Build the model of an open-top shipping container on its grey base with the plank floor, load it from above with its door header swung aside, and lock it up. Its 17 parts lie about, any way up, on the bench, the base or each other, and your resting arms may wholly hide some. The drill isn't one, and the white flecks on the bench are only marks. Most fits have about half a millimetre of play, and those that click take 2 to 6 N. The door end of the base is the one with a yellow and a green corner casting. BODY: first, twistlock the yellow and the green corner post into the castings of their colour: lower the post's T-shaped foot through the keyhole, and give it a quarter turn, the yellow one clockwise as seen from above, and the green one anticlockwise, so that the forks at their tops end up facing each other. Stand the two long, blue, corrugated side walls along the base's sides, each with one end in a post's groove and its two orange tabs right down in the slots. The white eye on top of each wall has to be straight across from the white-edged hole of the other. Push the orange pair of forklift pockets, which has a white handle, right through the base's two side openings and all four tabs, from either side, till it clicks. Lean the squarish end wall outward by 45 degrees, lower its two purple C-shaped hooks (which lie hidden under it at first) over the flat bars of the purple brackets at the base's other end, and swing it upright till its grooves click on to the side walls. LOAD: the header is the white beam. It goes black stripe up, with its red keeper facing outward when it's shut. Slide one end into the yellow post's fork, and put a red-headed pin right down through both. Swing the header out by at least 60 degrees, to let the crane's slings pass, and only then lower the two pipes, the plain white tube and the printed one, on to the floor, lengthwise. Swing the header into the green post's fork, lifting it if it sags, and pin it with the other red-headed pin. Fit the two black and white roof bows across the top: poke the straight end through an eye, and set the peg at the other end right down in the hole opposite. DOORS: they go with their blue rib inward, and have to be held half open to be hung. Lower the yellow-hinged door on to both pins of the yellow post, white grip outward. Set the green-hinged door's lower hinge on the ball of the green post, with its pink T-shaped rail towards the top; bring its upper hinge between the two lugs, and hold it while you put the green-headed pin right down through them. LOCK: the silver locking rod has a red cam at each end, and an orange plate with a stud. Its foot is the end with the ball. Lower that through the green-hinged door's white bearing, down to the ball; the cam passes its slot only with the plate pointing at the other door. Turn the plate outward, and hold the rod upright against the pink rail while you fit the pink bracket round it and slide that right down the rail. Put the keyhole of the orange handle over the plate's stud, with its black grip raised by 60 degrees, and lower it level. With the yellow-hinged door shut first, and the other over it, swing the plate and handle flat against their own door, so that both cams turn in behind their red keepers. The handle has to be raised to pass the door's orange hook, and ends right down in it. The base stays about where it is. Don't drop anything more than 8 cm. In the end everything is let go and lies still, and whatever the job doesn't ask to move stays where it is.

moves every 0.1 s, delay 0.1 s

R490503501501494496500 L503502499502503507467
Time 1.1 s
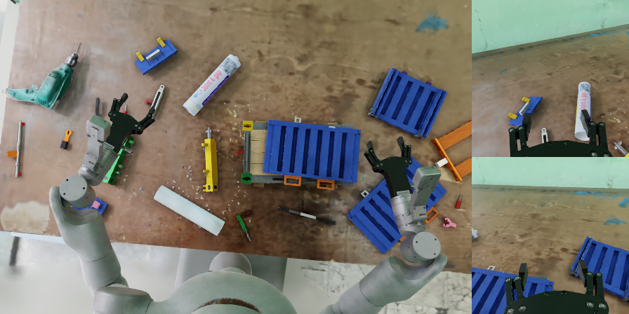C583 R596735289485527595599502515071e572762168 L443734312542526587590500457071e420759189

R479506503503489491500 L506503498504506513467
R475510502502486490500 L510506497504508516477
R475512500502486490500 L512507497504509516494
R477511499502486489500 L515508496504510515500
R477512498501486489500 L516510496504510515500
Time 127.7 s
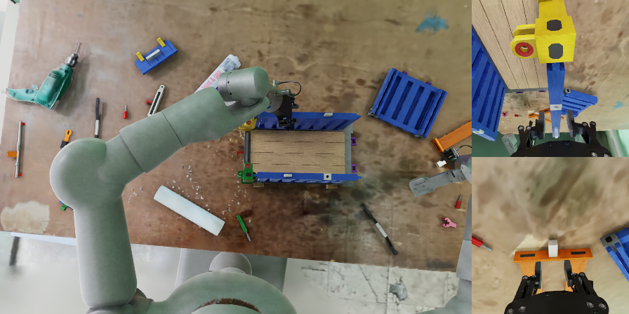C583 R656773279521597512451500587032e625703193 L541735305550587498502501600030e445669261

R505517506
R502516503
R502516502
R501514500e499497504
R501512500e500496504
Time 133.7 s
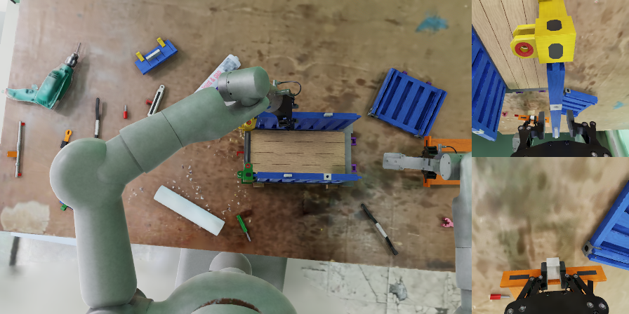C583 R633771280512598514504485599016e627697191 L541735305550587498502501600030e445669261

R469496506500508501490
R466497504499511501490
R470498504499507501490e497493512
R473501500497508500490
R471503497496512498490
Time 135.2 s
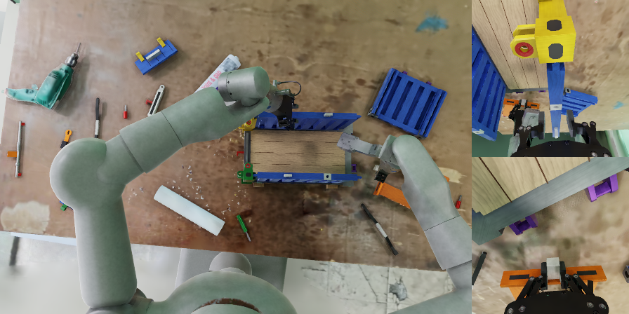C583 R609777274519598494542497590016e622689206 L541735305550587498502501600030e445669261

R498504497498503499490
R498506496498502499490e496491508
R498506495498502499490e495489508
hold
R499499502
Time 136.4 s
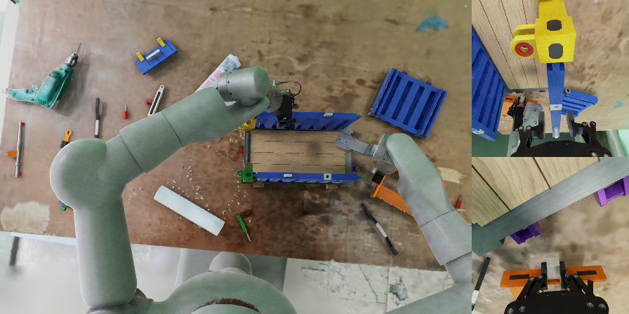C583 R608781272521597490546499589016e620686209 L541735305550587498502501600030e445669261

R499505501e495490508
R502502502499500498490
R501503503
R500506501
R500508499
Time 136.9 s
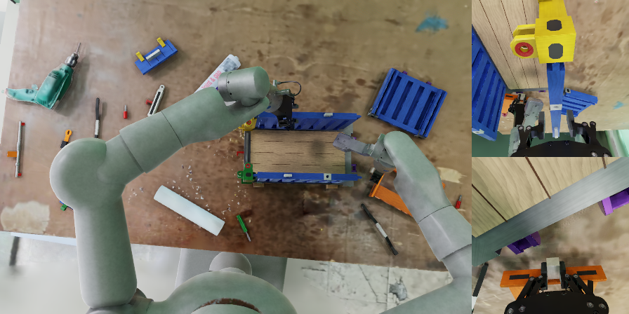C583 R608784272521597489547499588016e618684211 L541735305550587498502501600030e445669261

R499506500e496495505
R499504501e496493506
R501501502
R500501502
R500502500
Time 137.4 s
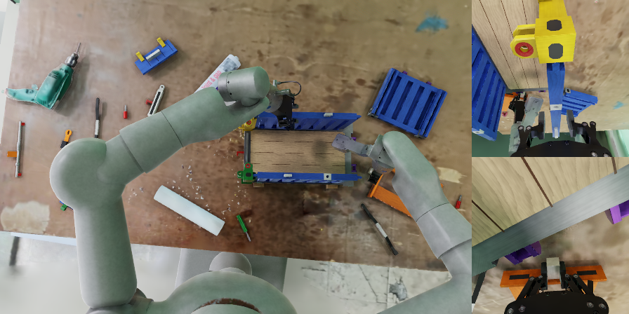C583 R608786272521597489547499589016e618684213 L541735305550587498502501600030e445669261

R500503500
R500503500
R500502500
hold
R500500500
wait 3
L487493501495494499500
R500501500 L474487502490488499500
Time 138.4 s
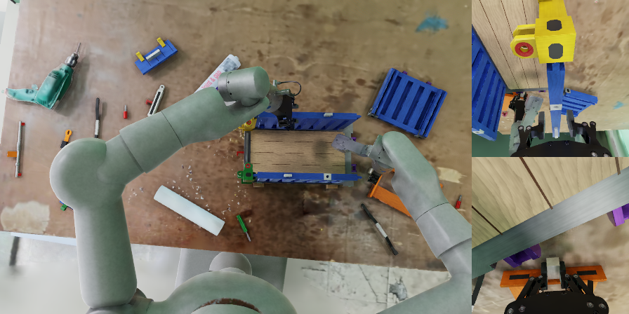C583 R608787272521597489547499588016e617684213 L540734304550587497499504600031e443669260

R500501500500500500517 L469483504488486498500
R500501500500500500517 L472484500487487497500
R501501500500500500515 L473486497487488496500
R501500500500500500505 L473487496487488495500
R500497500 L474490495487488495500
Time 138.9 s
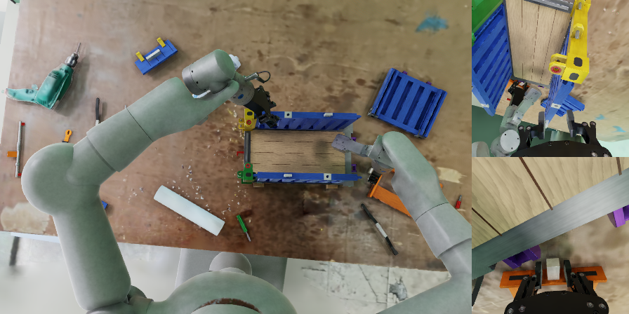C583 R608787272521597489546499589032e617684213 L525727304556582490477528593031e431669258

R499494500 L475494493486488495500e475496492
R497487501 L477498491485489494500e477495490
R497482502e497486501 L475500493487489496500
R496476504e497482500 L477503491486490495500
R495472505 L479506489486490494500
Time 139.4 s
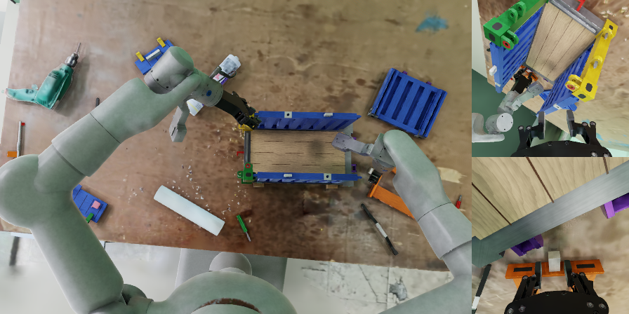C583 R607781272521597489547500588032e618681211 L514725299567572482464553577031e418669254

R500483502502500507500 L481511488485490494500e477503489
R506495499503500515500 L482512486485490494500e479500488
R510498496504502518500 L483515487486490495500
R508496497506502518500 L485516487486489494500
R506493497507502517500 L487520486486489495500
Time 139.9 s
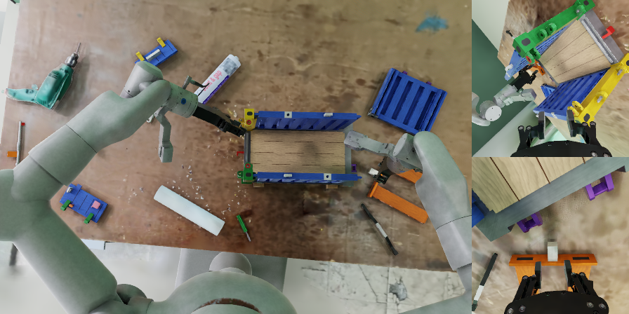C583 R607776273498600495545506589032e622680203 L506730293579558479460575553031e407673249

R507492497507502517500 L488522485486489495500e483505489
R506492497509502517500 L490522485486489495500e486504490
R507493497510502516500 L490522486486489497500
R509496495510502515500 L492521487485488497500
R510497495510502515500 L493523486485488497500
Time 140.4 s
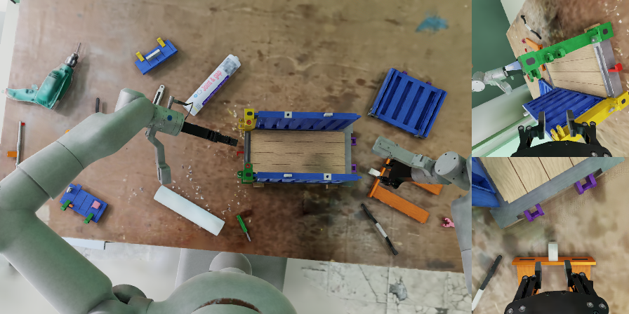C583 R609772272469594510544505590032e627685188 L502740287588545483459588524031e399677244

R512501493511503515500 L493523486485488498500
R515504492512504514500 L494523486485488498500e484519488
R511505492507503507500 L495522486485488498500e484521487
R506504495 L495520487485488498500
L496519487486489499500
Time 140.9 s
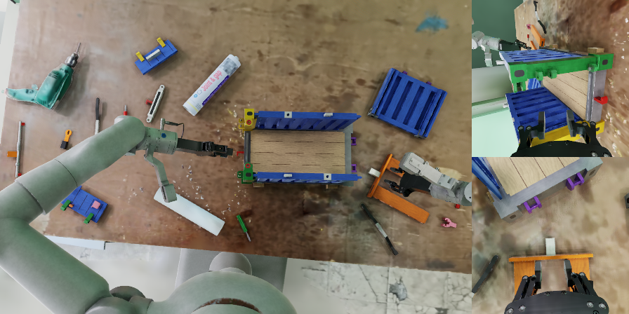C583 R614773270454585525547499588032e629689179 L499750281592538492461592491031e392684238

L495520487485489499500
L495519488485489499500e488516487
L495518490487489499500e488517486
L497510493491492499500
L497509494492494499500
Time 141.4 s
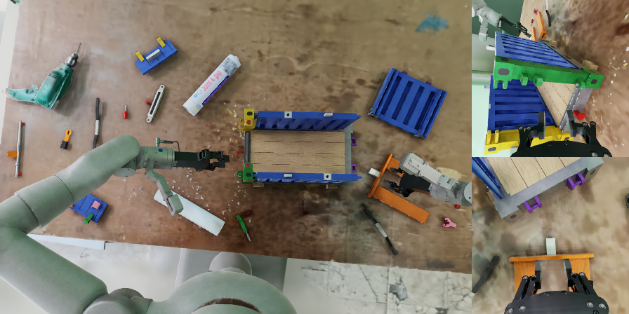C583 R614773269454585525547499588032e629689179 L497758276593536501467587464031e387689233

L497509495492493499500
L497510495492493499500
L498507495494495500500e495509492
L498507497494495500500e494510491
L498505499493493498500
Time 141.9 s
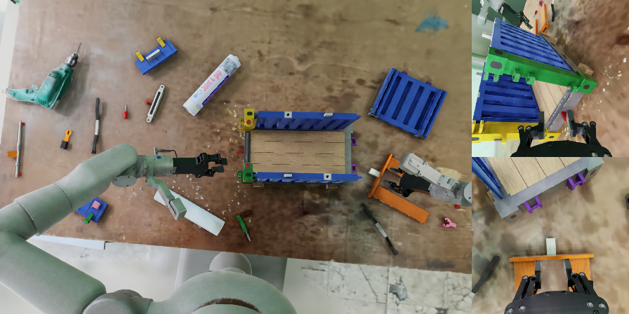C583 R614773269454585525547499588032e629689179 L496761275593535507473583451031e385692230

L497506498493493498500
L497506498494494498500
L498504498496496499500
L500502499
hold
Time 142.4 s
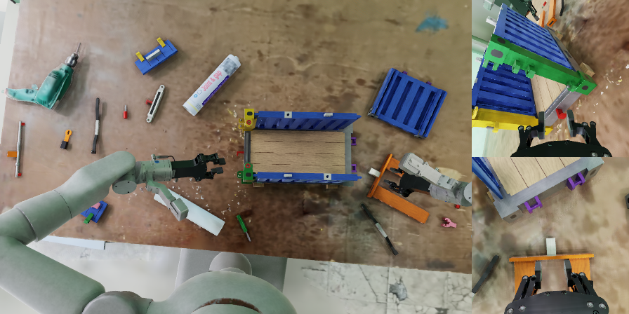C583 R614773269454585525547499588032e629689179 L495763275594533513480579442031e384694228

hold
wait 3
R494508503
R488516506500501500500
R489514503
R491514501
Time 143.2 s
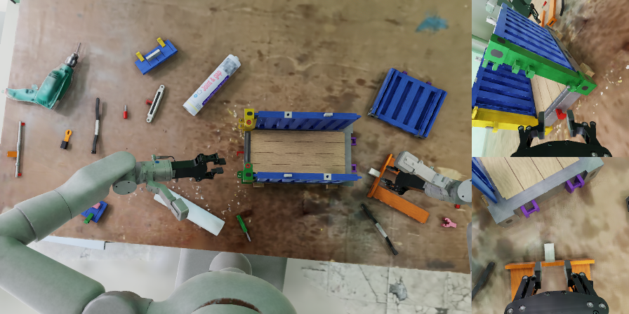C583 R611776271454585526547499588032e628689181 L495763274593533513480579442031e384694228

R492514503
R493512502
R495510502
R495509502
R495509501
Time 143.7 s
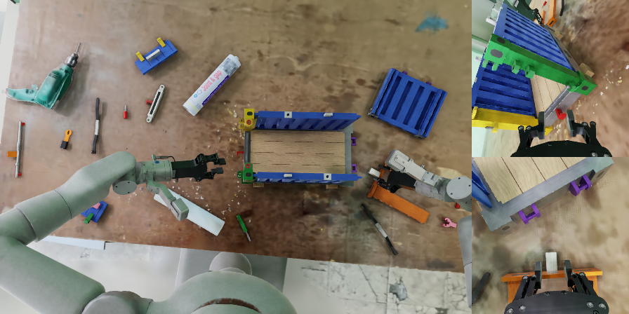C583 R608782273454585526548499588032e628690184 L495763274593533513480579442031e384694228

R496507501
R497506501
R497506501
R497506501
R498504501
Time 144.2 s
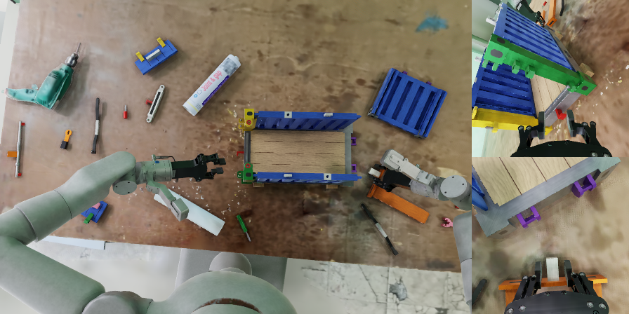C583 R607784273454585526547499588032e628690186 L495763274593533513480579442031e384694228

R499503500
R499502500499500501485
R499501500499500501485
R500501500500500500489
hold
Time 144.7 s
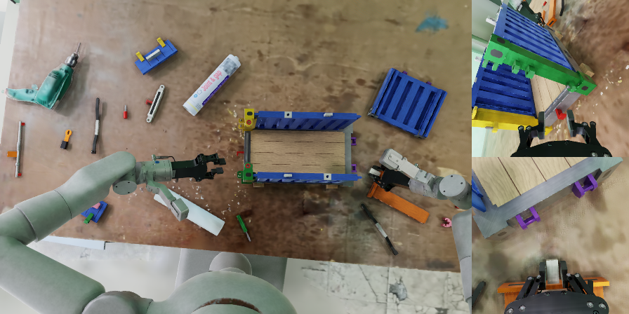C583 R606785274454585525547500588018e628690187 L495763274593533513480579442031e384694228

hold
hold
hold
R500501500500500500483
R499501500500500500483
R499501500500500500485
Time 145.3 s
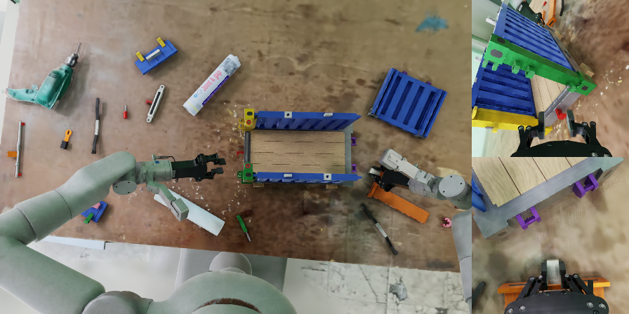C583 R606785273454585525547500588016e628690186 L495763274593533513480579442031e384694228

R499501500500500500485
R499501500500500500485
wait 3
R500497500
R500492500
R500479500
R500469502
R500463505
R500463505
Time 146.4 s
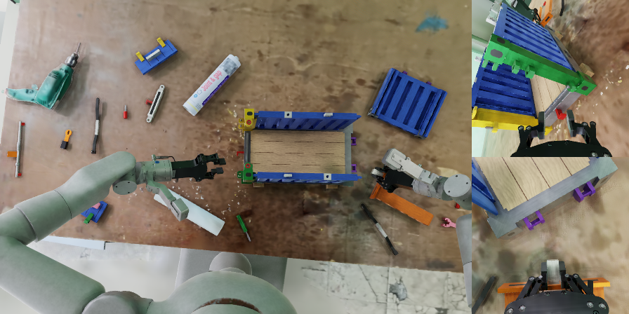C583 R606775272454585524547501588016e628689183 L495763274593533513480579442031e384694228

R500476505
R500489504
R500497501
R500497501
R500497502
R500497502
R500498501
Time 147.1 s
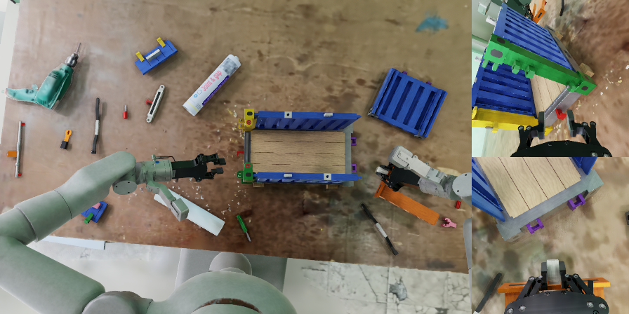C583 R606771273454585525547500588016e628688180 L495763274593533513480579442031e384694228

hold
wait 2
R508479502503504502490
R516459503505508503490
R508446504509506506490
R494444503510502508490
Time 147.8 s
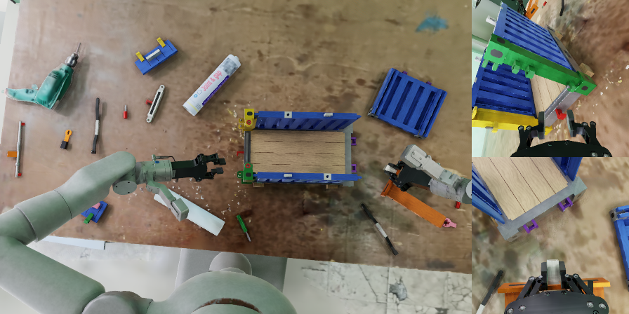C583 R609758274452581533553497585016e629689175 L495763274593533513480579442031e384694228

R481447502510498509490
R474449501511496509490
R467453498511493509490
R464456496510492509490
R462460494510490508490
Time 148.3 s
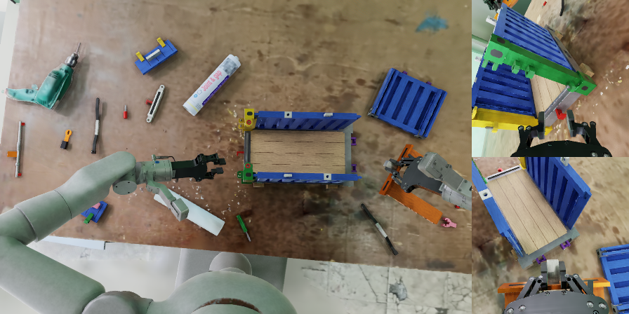C583 R595733273436565541547491588016e628691167 L495763274593533513480579442031e384694228

R460461491510488507490
R459463488509487507490
R458465486509487506490
R457469483509487506490
R456470480508485505490
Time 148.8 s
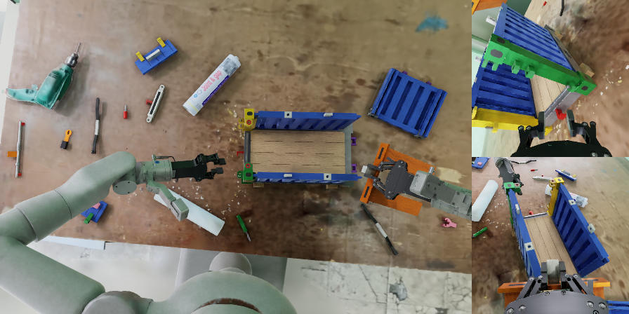C583 R574715267421551534528481594016e628692165 L495763274593533513480579442031e384694228

R463477481507487504490
R467481483506488503490
R470484483505489503490
R470486481505488502490
R470488479505488502490
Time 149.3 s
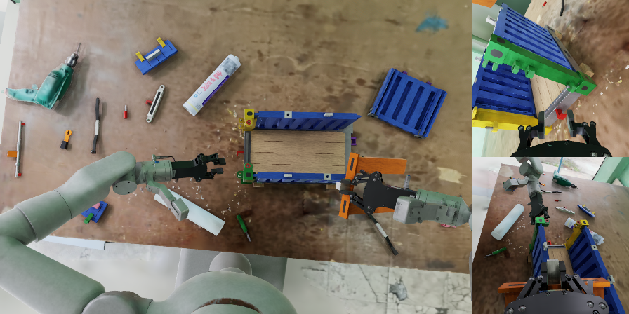C583 R558705257412543520508472596016e628691165 L495763274593533513480579442031e384694228

R470488478505488502490
R471491477504488502490
R472493476504487501490
R473495476504488501490
R473497475503487501490
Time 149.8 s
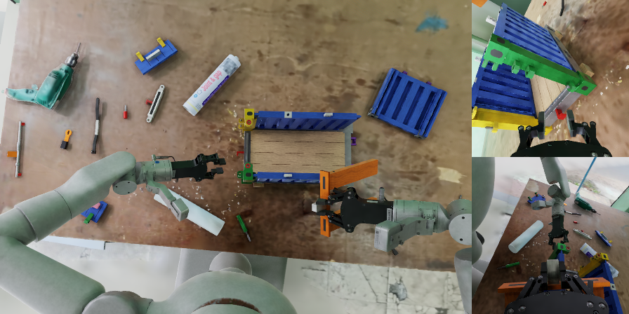C583 R543701245408540504489465593016e628690167 L495763274593533513480579442031e384694228

R474500473503487500490
R476502474502487499490
R478505473502487499490
R478508472502486498490
R481510474501488498490
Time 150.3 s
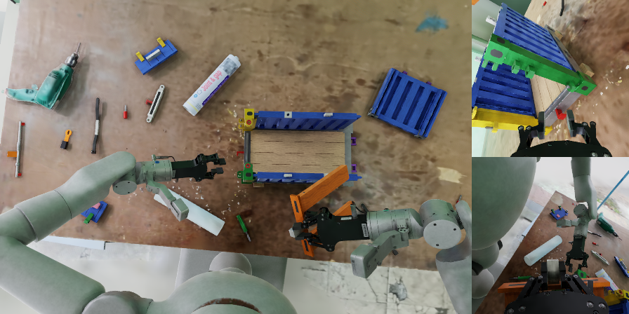C583 R532702232410541485468460586016e628688171 L495763274593533513480579442031e384694228

R484515474501488497490e501503512
R485519473501487496490e501505515
R486519475498488497490
R490523476498488496490
R493526476500487495490
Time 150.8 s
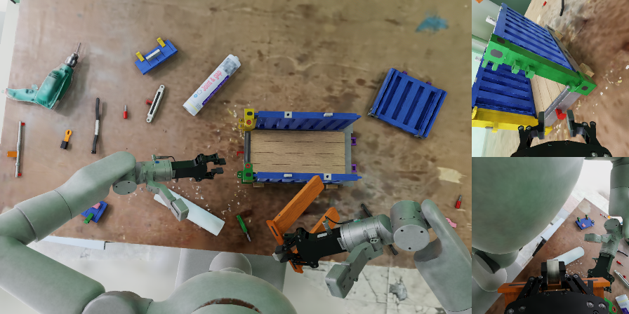C583 R526711220418548469448461576016e629688177 L495763274593533513480579442031e384694228

R494523478500488495490
R497525481500489494490
R501530481500488493490
R501526483499489494490
R503527485500490494490
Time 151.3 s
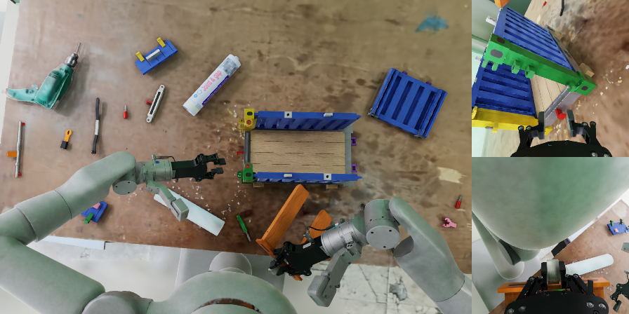C583 R525724210432557455430467564016e628687184 L495763274593533513480579442031e384694228

R506532486501489492490
R506528487500490493490
R508527490501490493490
R511531491502489492490
R511528493501490493490
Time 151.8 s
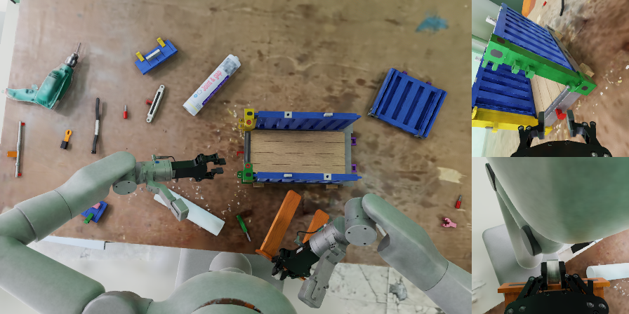C583 R530740205450568446416476549016e626685192 L495763274593533513480579442031e384694228

R511528495501490493490
R514531496503489492490
R512528495502490493490
R512528497502491493490e491490521
R514531500503490493490e489489523
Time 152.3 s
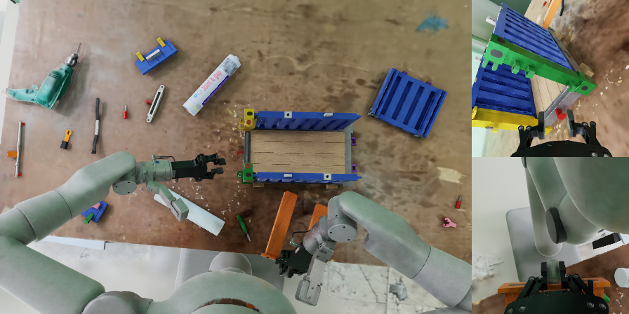C583 R536755204468576443407485532016e623684202 L495763274593533513480579442031e384694228

R515528501503490493490
R513528503503490494490
R512529503503490494490
R511527502503491495490e486492523
R506516499501494497490e487485517
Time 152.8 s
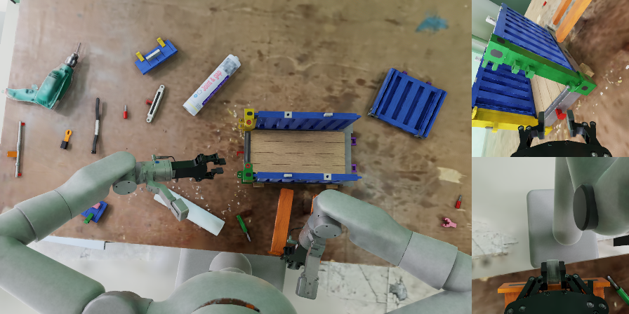C583 R543769206486583445401493515016e618681211 L495763274593533513480579442031e384694228

R507512502502495497490
R506513505503495497490
R505513502502495498490e490495513
R503512501501496498490e490493512
R504509502501497498490
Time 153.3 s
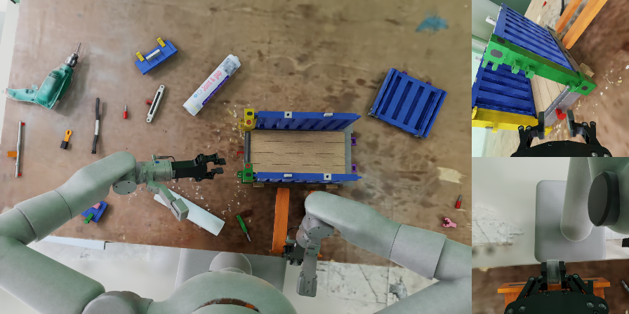C583 R546775208494585448400497507016e614678217 L495763274593533513480579442031e384694228

R503507501501497499490
R503507500
R502507500500498499490
R502507500500498498490e493497508
R502506499500498499490e493496507
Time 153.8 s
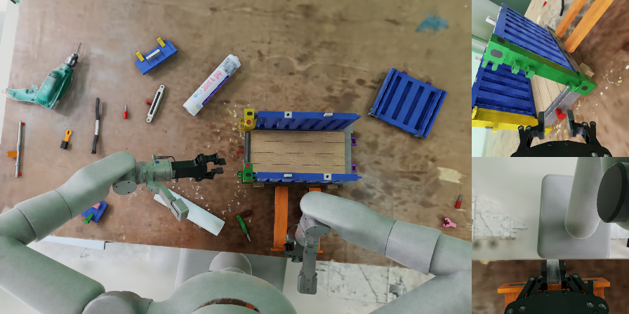C583 R547778209498586450400499503016e612678219 L495763274593533513480579442031e384694228

R502504500
R501501499
hold
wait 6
R499500502
R499499505500500499490
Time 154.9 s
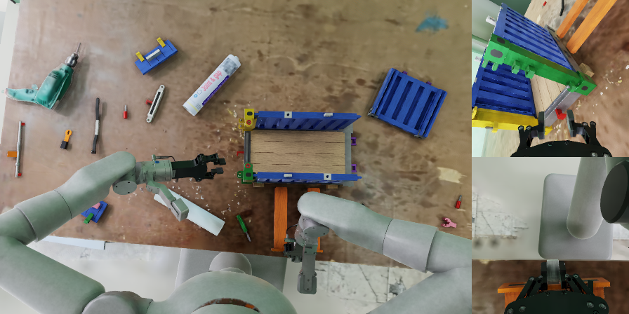C583 R547779209499586450400499501016e610677221 L495763274593533513480579442031e384694228

R499499506
R499499504
R499500502
R500500503
R500500505
R500500506
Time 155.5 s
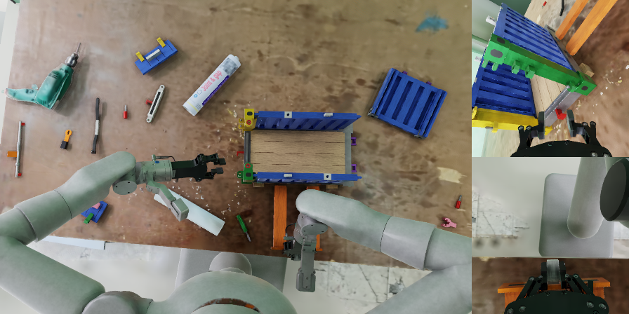C583 R547779211499586450400500502016e609676222 L495763274593533513480579442031e384694228

R500500505
R500500505
R499499505
R499500505
R500500505
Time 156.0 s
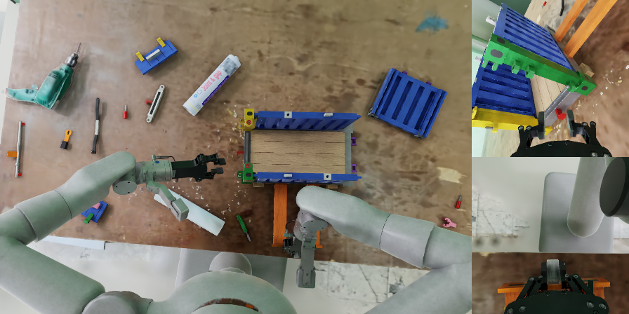C583 R547779213499586450400500502016e609676223 L495763274593533513480579442031e384694228

R500500506e495496504
R500500507e495496504
R500500509
R500500508
R500499508
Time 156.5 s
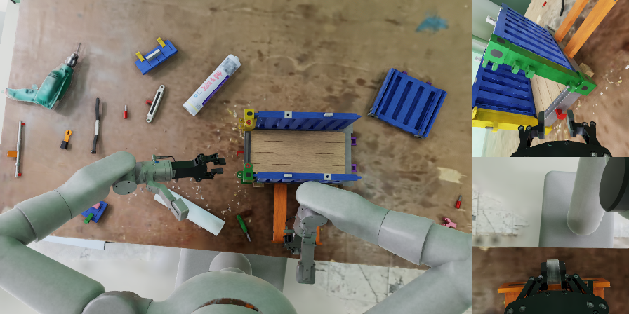C583 R547779215499586450400500502016e607675224 L495763274593533513480579442031e384694228

R500499508
R500500508
R500500508
R500500505
R500500503
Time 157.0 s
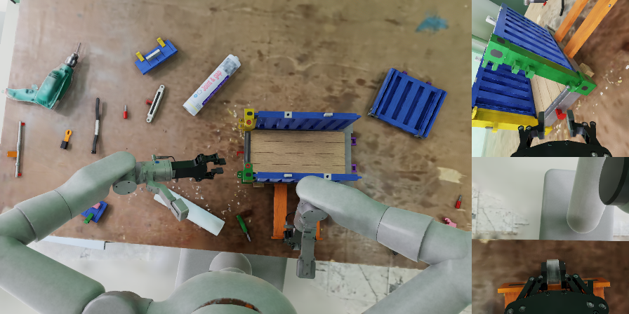C583 R547779218499587450400500502016e607675224 L495763274593533513480579442031e384694228

hold
hold
R500500504503500500490
R500500507506500500490
R500500506506500500490
R500499507506500500490
